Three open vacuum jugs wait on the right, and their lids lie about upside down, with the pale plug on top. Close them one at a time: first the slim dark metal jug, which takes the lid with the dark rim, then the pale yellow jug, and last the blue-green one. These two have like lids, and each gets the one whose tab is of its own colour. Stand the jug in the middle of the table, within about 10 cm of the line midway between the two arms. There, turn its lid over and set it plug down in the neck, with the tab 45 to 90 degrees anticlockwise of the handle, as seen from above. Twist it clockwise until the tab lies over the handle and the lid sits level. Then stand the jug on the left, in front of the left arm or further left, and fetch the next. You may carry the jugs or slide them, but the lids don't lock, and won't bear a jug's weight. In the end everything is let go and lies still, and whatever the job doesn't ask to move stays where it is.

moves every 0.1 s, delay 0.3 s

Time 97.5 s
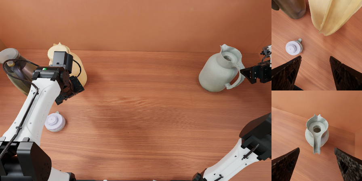C560 R620645364471568568592501538093 L429670337480595522573499569069

L453522481502435511500
L456521482502439513500
L459517483503443514500
L464509487504455513500
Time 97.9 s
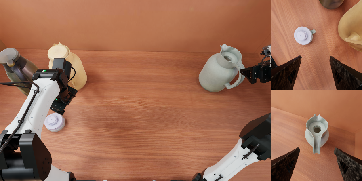C560 R620645364471568568592501538093 L421678329473596502520503598069

L468503490505465512500
L473497494504478511500
L477495497503487510500
L479495499501493509500
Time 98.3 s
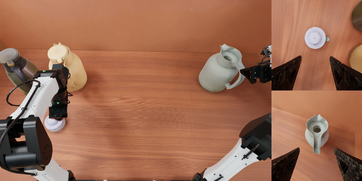C560 R620645364471568568592501538093 L415685324471595488473504596069

L480495499500496509500
L480495499500497509500
L480494499500497509500
L482494500500498508500
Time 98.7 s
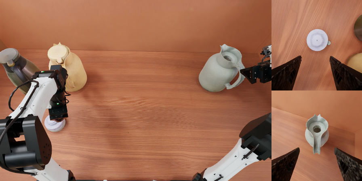C560 R620645364471568568592501538093 L415685324471595487464502593069

L487495501500499506500
L492496502501500504500
L496497503
L498497503
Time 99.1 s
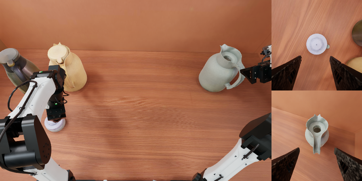C560 R620645364471568568592501538093 L410685323466593485462501592069

L500498503
L500498503
L500498503
L501498502
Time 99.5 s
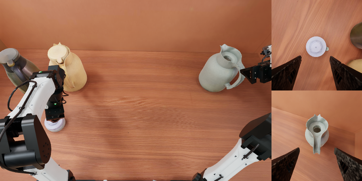C560 R620645364471568568592501538093 L409684323464592485462500592069

L501498502
L501498502
L501498502
L501498502
L501498501
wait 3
R499503502500500500471 L499503500
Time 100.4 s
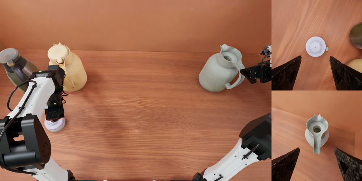C560 R620645364471568568592501538093 L409684323464592485462500592069

R499507503500500500471 L498506499
R496515507499500500486 L495515496
R493520510 L492523490
R491524515 L491531484495501498500
R487527519 L491533483494501498500
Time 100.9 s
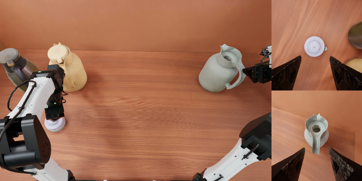C560 R621648365472568568593500538065 L408685325464593489461496592069

R486525520 L494529485494502498500
R488524519497501501500 L496527485494502498500
R491520515497501501500 L499524486493502498500
R494521513497501501500 L500521486493502498500
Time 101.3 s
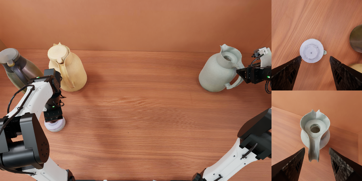C560 R619656371472567569592499539065 L404691324464593490460494591069

R496523509496501502500 L502518488493502498500
R498522507495501502500 L502516488494501498500
R499521505495501502500 L502515488494501498500
R499521505496501502500 L502514488494501498500
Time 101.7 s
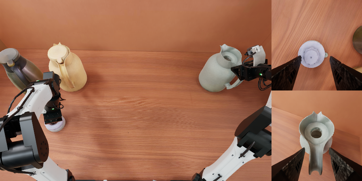C560 R616657374473566570592498539065 L403694323464593490461495592069

R500519504496501502500 L502514489494501498500
R499519504496500502500 L502511491495501499500
R499518504496500502500 L501507495497500499500
R498518504496500502500 L501503498
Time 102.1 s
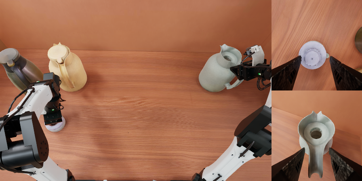C560 R616658375473567569593498538065 L404696321464593487461498592069

R499515503497500501500
R500508501
R500503500
hold
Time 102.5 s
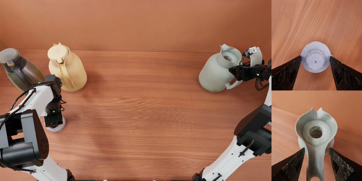C560 R616662376472568568592500538065 L404698320465593485461500592069

R500502500
hold
hold
hold
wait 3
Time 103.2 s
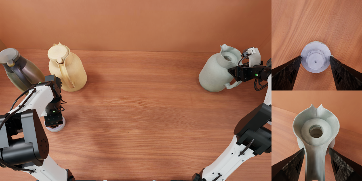C560 R616663376472569567593500538065 L404698320465593485461500592069

R500500500500500500460 L500500500500500500460
R500500500500500500460 L500500500500500500460
R500500500500500500464 L500499500500500500464
R501500500500500500477 L500500500500500500477
R500500500500500500478 L500500500500500500477
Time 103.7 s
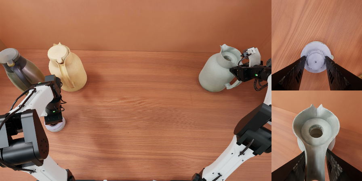C560 R616663376472569567592501538030 L404698320465593485461500592036

R500500500500500500478 L500500500500500500477
R500496500 L500496500
R500493500 L500493500
R501483500 L499484501
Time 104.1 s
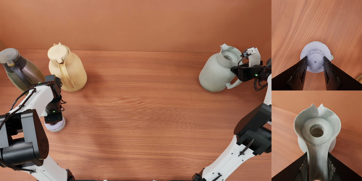C560 R616663376472569567592501538030 L404698320465593485461500592036

R501474501 L499475502
R501465502 L498467506503500501490
R499456502504500499490 L496462510506500502490
R498455503506500499490 L496466510506500502490
R498454505509499499490 L497469510507500503490
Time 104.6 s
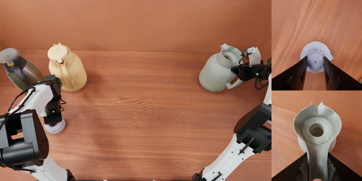C560 R616662375472572563593503538030 L405695318467592480461506592036

R497456505510498499490 L497477508506500503490
R495457505511498499490 L497481506506500502490
R494458505512498499490 L497482507506500502490
R494458505512498499490 L497482507506501502490
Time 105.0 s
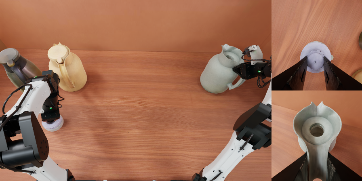C560 R617661375473575560593505536030 L404690319467592481461505592036

R494458504512498499490 L497483507506500502490
R494458504512497499490 L497483506506500502490
R494459504512497499490 L498486505505500502490
R493461504511497499490 L498492502
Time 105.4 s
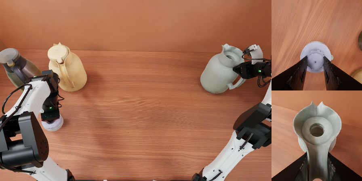C560 R617661375473575560593506535030 L404689319466592482461504592036

R492467502509497500490 L499497501
R493472501508497500490
R494478499506498500490
R495484499504499500490
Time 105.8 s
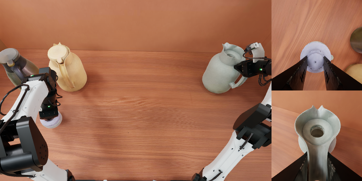C560 R617657376473573563593503536030 L404685321465593486461500592036

R498491499
hold
R502504501
R502506501
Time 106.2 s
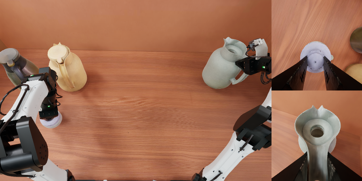C560 R615650376472569567592501538030 L404685321465593486461499592036

R502506501
R502506500
R502506500
R496504501 L503495501503504499490
R491502501 L506489503506508498490
R476497501498503500490 L515473506515517496490
R459492500498504501490 L524463508522525494490
R440485496497507502490 L534455507527534493490
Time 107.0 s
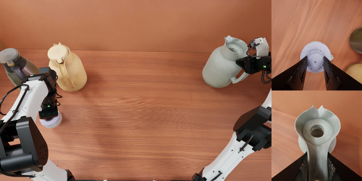C560 R615649376472568568593501538030 L404683321465593488463498593036

R430478494498510502490 L541454509529540493490
R429479491498514502490 L548456511530544496490
R434485488498518502490 L551458513531546498490
R441495484496522502490 L554459513531547501490
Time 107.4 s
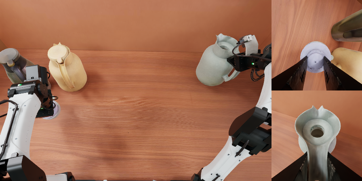C560 R598646378475568568594500535030 L409665324467590529486465593036

R448504483494525501490 L556459514532546503490
R454509481494528499490 L557458513533546506490
R457511481495529498490 L559458512533545508490
R461510479497530496490 L561458509534545510490
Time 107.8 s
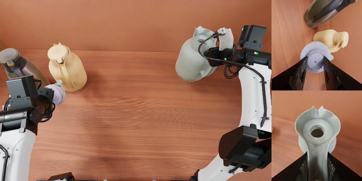C560 R569638374477566571596503528029 L420644329483566573522430568036

R464510478498531495490 L562458507535544512490
R467510476500531494490 L564459502534543513490
R470511475501532493490 L564461497534543515490
R474514472502531493490 L564462491535541517490
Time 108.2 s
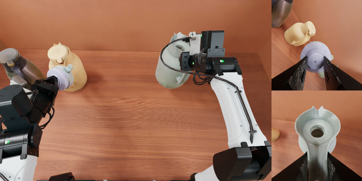C560 R543640367484570569599507515029 L433624334509525596549415517036

R477516472503531492490 L563465487535540518490
R480517472504529491490 L558475487531536518490
R480517473505528490490 L552483487527532518490
R482519477507526489490 L540496490518524515490
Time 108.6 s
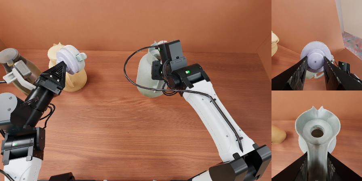C560 R520643355491573567599510503029 L449601333542482589560432458036

R481522481507524487490 L531502491512519512490
R487522489509522487490 L521505493506512508490
R492518496511520487490 L515506495503509506490
R503512505514518487490 L511505496502506504490
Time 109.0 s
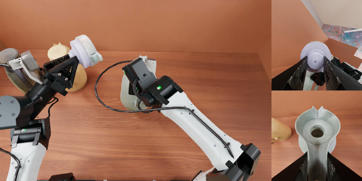C560 R502648340496577564599511494029 L460593330565467569554457428036

R513511512515517486490 L509505497501505503490
R522512518515515485490 L509504497501504503490
R526517520514514483490 L509504497501504503490
R528522518513513482490 L506504498501504503490
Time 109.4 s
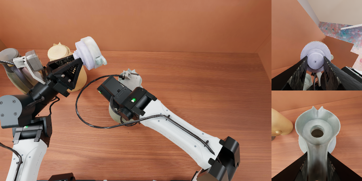C560 R492655332497579561599513489029 L462593330568468566552459425036

R529524516511512480490 L503504499501502502490
R529521515511511481490 L502503500
R529522514510511481490 L500502500
R529525511510511481490
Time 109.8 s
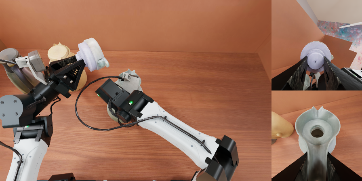C560 R491657333497577564598515486029 L464594329571469563551461423036

R529528509509510480490
R529530506508510480490
R530531505507510480490
R530532505506510480490
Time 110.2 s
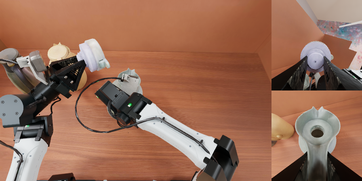C560 R491658334498573568598516486029 L464594329572469562551462423036

R530532506506510481490
R530531508505510481490 L500502501
R530531508504510481490 L500502501
R530530508504510480490
